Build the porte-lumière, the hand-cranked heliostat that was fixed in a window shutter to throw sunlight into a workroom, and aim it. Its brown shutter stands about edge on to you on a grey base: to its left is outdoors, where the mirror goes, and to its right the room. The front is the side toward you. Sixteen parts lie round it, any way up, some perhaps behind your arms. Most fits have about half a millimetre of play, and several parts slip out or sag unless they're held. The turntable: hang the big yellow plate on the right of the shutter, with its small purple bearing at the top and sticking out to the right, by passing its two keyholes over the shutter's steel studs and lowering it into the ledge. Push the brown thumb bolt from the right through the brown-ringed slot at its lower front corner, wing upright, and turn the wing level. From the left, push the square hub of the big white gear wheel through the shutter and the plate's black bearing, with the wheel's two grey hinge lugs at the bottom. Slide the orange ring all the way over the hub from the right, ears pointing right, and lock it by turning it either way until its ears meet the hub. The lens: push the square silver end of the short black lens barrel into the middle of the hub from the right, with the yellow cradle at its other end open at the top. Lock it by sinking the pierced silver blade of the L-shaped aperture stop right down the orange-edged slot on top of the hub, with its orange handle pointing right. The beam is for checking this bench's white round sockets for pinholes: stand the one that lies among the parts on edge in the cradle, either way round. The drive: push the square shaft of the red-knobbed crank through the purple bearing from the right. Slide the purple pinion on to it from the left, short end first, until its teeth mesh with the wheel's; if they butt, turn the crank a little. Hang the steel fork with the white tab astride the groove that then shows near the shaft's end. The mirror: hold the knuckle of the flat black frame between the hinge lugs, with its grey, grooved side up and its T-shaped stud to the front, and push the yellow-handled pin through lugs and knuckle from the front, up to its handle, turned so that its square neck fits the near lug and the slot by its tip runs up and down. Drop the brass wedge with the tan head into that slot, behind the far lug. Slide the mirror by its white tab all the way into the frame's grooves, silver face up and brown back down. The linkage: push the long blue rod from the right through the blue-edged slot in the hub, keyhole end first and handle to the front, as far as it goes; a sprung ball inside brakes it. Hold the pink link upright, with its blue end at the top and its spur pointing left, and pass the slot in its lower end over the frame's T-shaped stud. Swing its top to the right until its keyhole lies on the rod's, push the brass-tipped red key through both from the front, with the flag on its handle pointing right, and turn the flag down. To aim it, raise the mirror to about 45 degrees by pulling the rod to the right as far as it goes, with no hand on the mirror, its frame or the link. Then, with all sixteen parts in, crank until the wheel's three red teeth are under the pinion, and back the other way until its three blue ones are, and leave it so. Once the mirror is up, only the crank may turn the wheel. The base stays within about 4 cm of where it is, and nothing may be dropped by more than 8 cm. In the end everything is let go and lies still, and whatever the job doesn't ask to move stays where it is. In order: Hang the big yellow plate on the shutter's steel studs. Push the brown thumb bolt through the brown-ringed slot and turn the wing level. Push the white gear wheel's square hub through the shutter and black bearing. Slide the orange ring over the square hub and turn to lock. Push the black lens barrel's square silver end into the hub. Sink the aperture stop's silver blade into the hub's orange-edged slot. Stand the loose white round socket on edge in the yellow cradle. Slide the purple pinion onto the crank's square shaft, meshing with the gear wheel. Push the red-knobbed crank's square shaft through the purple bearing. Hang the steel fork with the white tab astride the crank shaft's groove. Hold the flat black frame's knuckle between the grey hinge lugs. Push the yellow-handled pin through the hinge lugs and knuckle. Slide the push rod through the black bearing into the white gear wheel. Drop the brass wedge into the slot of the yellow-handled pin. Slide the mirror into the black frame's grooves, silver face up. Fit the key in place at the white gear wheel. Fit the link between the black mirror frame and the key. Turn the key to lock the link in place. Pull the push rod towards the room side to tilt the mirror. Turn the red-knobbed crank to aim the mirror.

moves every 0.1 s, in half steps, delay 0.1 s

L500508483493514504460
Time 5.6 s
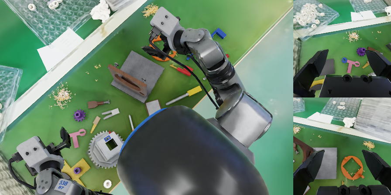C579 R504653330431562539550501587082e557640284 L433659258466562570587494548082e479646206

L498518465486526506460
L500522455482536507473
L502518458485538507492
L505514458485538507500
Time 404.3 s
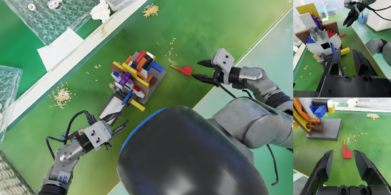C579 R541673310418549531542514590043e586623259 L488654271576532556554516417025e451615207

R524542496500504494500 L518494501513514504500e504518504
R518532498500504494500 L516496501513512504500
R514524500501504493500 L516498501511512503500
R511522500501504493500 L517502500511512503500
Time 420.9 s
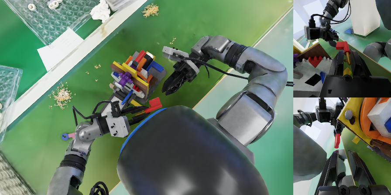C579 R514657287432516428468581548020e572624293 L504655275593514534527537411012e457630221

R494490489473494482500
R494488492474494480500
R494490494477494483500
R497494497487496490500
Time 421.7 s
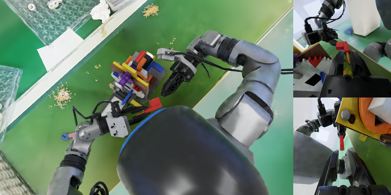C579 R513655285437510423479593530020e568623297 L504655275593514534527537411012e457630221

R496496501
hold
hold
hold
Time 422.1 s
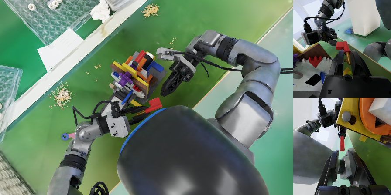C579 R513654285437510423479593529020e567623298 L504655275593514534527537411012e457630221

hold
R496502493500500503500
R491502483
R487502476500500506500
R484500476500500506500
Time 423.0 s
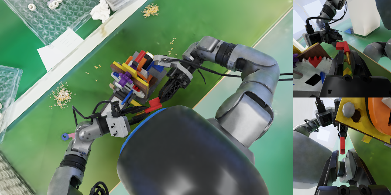C579 R511655280437509423477593529020e568625296 L504655275593514534527537411012e457630221

R487498490
R489498492
R490496493e499498504
R491496494e499496504
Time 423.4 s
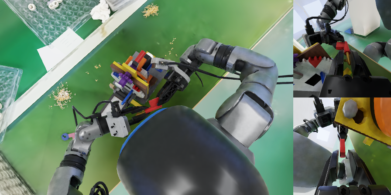C579 R509656279437509423477593529020e567625295 L504655275593514534527537411012e457630221

R496498493
R497500494
R499498496500498503480
R499498496500498503480
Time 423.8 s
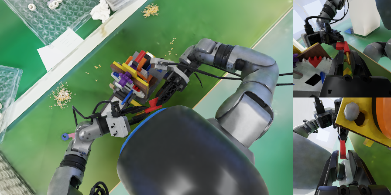C579 R508655278437509423476593530014e567625296 L504655275593514534527537411012e457630221

R499500496500500500493
R497500497500500500494
R499500499500500500494
R500500497
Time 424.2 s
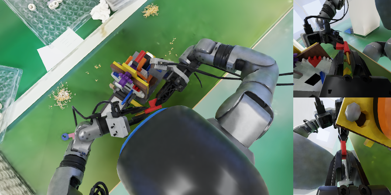C579 R508655278437508423476592530008e567625296 L504656275593514533526537411012e457630221

hold
hold
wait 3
L501500501501498499514
L501500501501498499509
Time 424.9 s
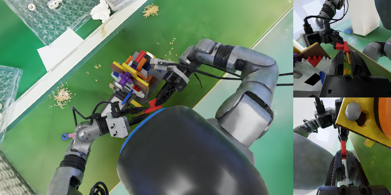C579 R508655278437509423476592530008e567625296 L504656274593515533526537411013e457630221

L501500501501498499506
L499502496
L499502496
L500502497
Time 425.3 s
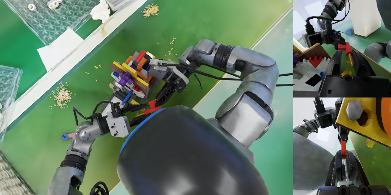C579 R508655277437508423476592530008e567625296 L504655275593513535528537411021e457630221

L493500496
L489500494
L479498490
L472494492
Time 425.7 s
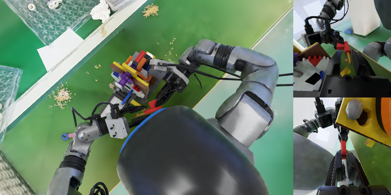C579 R508655277437508423476592530008e567625296 L503655274593514534527537411021e457629220

L465492490
L465492490
L466492492
L477494497
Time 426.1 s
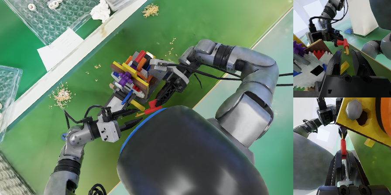C579 R508655277437508423476592530008e567625296 L498655272593514534527537411021e456628219

L480496497
L480496497
L480494497
L480496497
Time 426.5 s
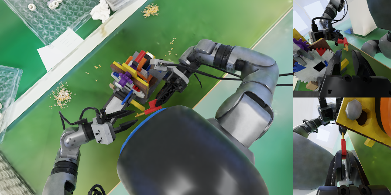C579 R508655277437508423476593530008e567625296 L495654271593514534527537411021e456628218

L480496497
L477496497
L484496499
L490496502
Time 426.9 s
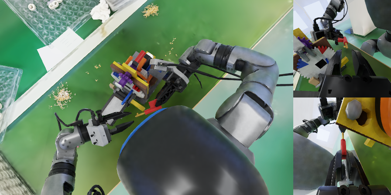C579 R508655277437508423476593530008e567625296 L492654270593513533527537411021e455628218

L493498501
L494498503
L494498503
L496498501
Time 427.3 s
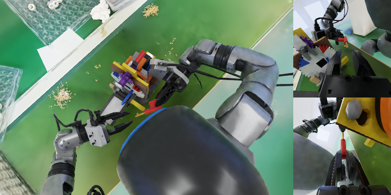C579 R508655277437508423476593530008e567625296 L492654270593513534527537411021e455627218

hold
hold
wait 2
L487510493496486499505
L473518488491472494505
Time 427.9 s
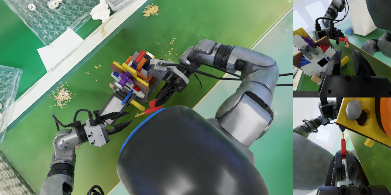C579 R508655278437508423476593530008e567625296 L491654270592513536529537412022e455627217

L467524479490464493500
L469524478490462493500
R500504492494514500494 L466524478490462496500
R500508483486530500494 L466524478489462497500
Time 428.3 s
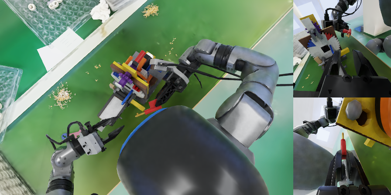C579 R508656277436508424477593529008e568625295 L484658267582513556551529419026e456627209

R496508479483540500494 L466524478489462497500
R490504482484542502494 L466524475487462499500
R493502485484542502494 L466524475487462499500
R494504486484542499494 L464526476486462497500
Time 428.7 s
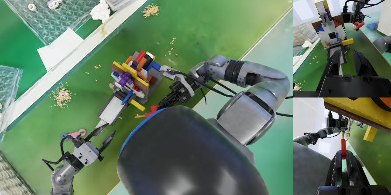C579 R509658274420503440486596524008e575627286 L476662263566517574570522432026e457625202

R496506487483542497494 L464528476486462497500
R497506486483540497494 L463528478484462499500
R500506486483540497494 L462528476484462499500
R500508486483540495494 L462528476484462499500
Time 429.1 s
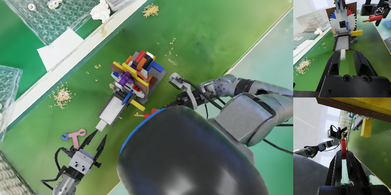C579 R509660271407500463494598516008e580628275 L469666259546522586585517450026e458623196

R501508484483542495494 L463528475484462499500
R500508483482542496494 L462528476484460499500
R498508482483542497494 L463530475486460497500e514496474
R498508479483540497494 L462530473484460496500e515498476
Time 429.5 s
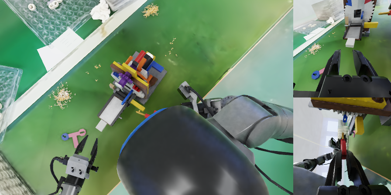C579 R509662270401501490500600507008e583628263 L461670256523530593595513472026e459621193

R491504480487526499494 L459530474486460497500
R481500485490514499494 L459526476486460497500
R483498486494504500494 L459530471486458497500
R489496483493500501494 L466530469486462494500
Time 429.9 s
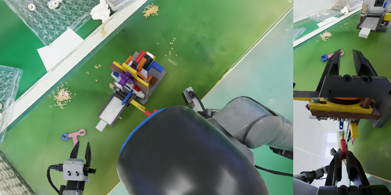C579 R508663271400503508503600503008e582628256 L453674252500536593599510496026e461621190

R494496480494496503494 L479524473490474496500
R493496479494496503494 L486520478491478494500
R494496477494496503494 L488520477491480494500
R494496477493496501494 L491520477491482494500
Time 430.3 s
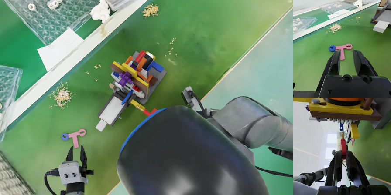C579 R508663271400503509503600502008e582628255 L448677249485540590599509513026e462621189

R497496483 L494518477491484497500
R497498489 L498516482493488496500
R500500494 L500518489493492496500
L500520494494494497500
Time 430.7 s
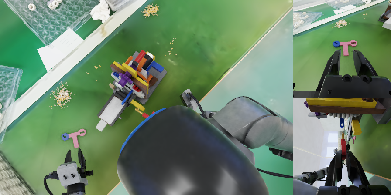C579 R507662269400502507502600500008e582628255 L446679247477543587597508522026e463621188

L500522497494496497500
L499518496
L500512492
L504510490
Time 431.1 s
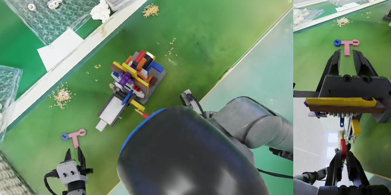C579 R507662269400502507502600500008e582628255 L445681248475544586597507524026e463623189

L506508491
L506508491
L507508490
L506506491
L506506494
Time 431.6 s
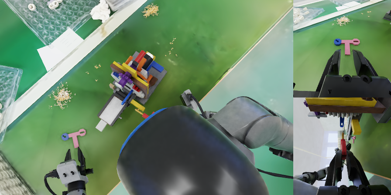C579 R507662269400502507502600500008e582628255 L445681248475545586597507525026e463623189

L504504496
L501502496
L504502499
hold
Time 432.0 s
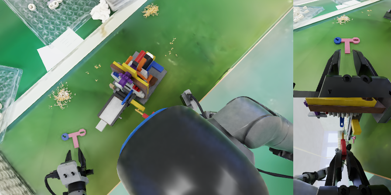C579 R507662269400502507502600500008e582628255 L445682247475546585597507525026e463623189

hold
hold
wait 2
L499506507501498501500
L497512514
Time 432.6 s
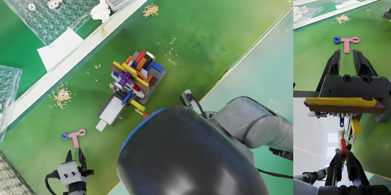C579 R507662269400502507502600500008e582628255 L445682247475546585597507524026e463623189

L493518518
L489518520501498504500
L490516518
L487512519
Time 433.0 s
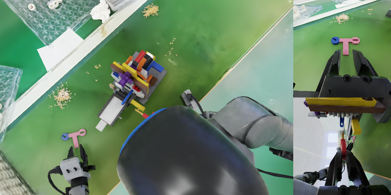C579 R507662269400502507502600500008e582628255 L445685250474545586596507525026e464627191

L487508516
L489508514
L490504510
L490502510
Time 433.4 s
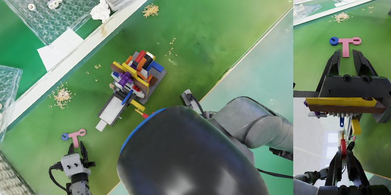C579 R507662269400502507502600500008e582628255 L445687252474545586597508525026e464629193

L492500506
L493500504
L494500503500498500474
L494500503500498500474
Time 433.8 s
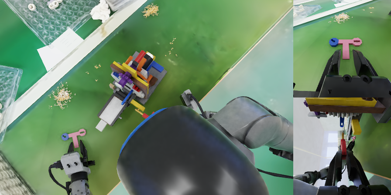C579 R507662269400502507502600500008e582628255 L444687253474544586597508525020e464630193

L494500503500498500487
L494500503500498500487
L496500501500498500487
hold
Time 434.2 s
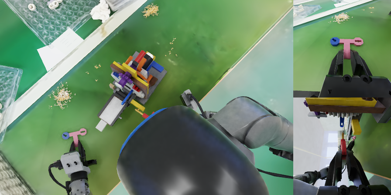C579 R507662269400502507502600500008e582628255 L444687254474544586597508525014e464629194

hold
L497488500
L499476499
L503454503
L506440506
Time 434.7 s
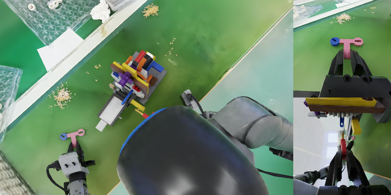C579 R507662269400502507502600500008e582628255 L443685253473545585596509526014e463627193

L509456506
L510478510
L507492507
L501494504
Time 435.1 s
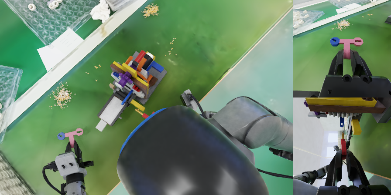C579 R507662269400502507502600500008e582628255 L443679253474545585596508525014e461622191

L501494504
L500496503
L500496503
L500496503
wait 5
L520498480492510511490
L539498460483518523490
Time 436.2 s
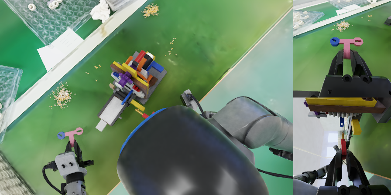C579 R507662269400502507502600500008e582628255 L443679253473545585596509526014e461621190

L563498456480528531490
L577498464483532531490
L583492475489536531490
L588488482493538530490
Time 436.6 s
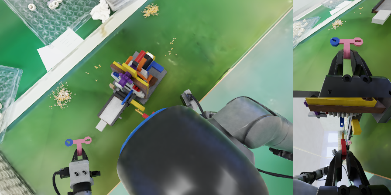C579 R507662269400502507502600500008e582628255 L452677247476548585595528511014e461616187

L588486491499538530490
L586482495505538530490
L581480501509536531490
L578476504512534531490
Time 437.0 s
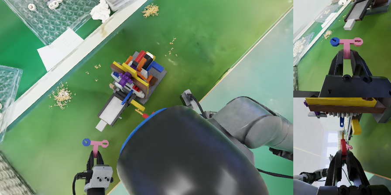C579 R507662269400502507502600500008e582628255 L464673246486543589588546492014e462615186

L571474508514530531490
L568472511519528532490
L561472512520526534490
L554474514522524535490
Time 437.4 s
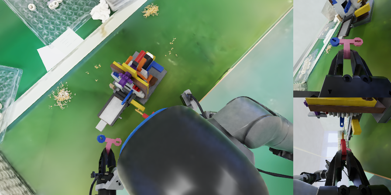C579 R507662269400502507502600500008e582628255 L474668248493531595574565484014e463616185

L547476515522520535490
L543476517522516535490
L535480515520514537490
L531482517520514539490
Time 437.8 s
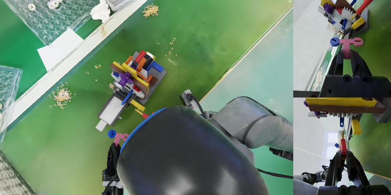C579 R507662269400502507502600500008e582628255 L480663252498517598556582487014e465620185

L526488517519512541490e520528497
L521492518519510541490e521530498
L513500521516508544490
L512508523513508547490
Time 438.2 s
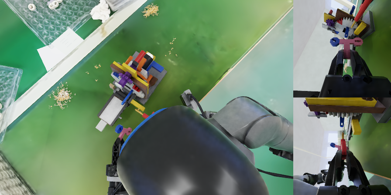C579 R507662269400502507502600500008e582628255 L483661256501505600534594495014e467624185

L509516523509508542490
L507520518505506535490
L506520514502506527490
L507516510502504518490
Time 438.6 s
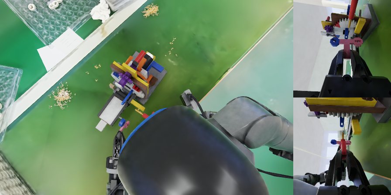C579 R507662269400502507502600500008e582628255 L483662261504499600510599500014e469629188

L504512507500504511490
L503510506499504507490
L501508507499504504490
L502508510499504504490
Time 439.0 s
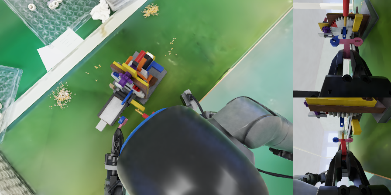C579 R507662269400502507502600500008e582628255 L481664263505499600502600501014e468631189

L503508506
L507506501
L510504498
L510502498
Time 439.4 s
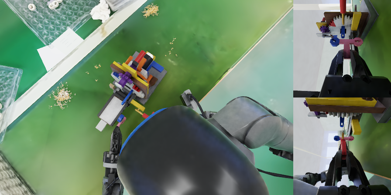C579 R507662269400502507502600500008e582628255 L481665264506500600500600500014e468631190

L510502498
L510502498
L510502498
L507502499
L504502499
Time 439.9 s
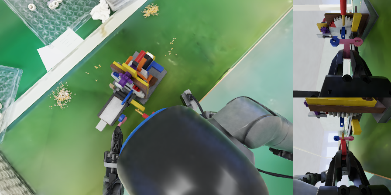C579 R507662269400502507502600500008e582628255 L481665264507499600500600501014e468631191

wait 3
L497498500
L494498500
L492498503
L490496504
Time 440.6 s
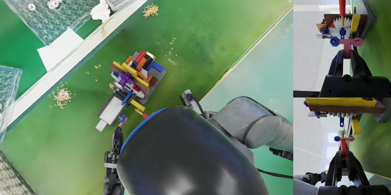C579 R507662269400502507502600500008e582628255 L482665264507500600500600500014e468631190

L487496504
L486498506
L486498506
L486500506
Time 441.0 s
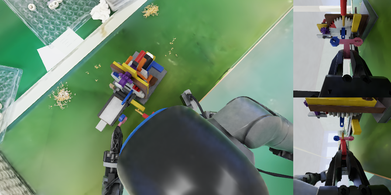C579 R507662269400502507502600500008e582628255 L481665265508500600500600500014e468631191

L487500507
L489500509
L485500510
L480498511
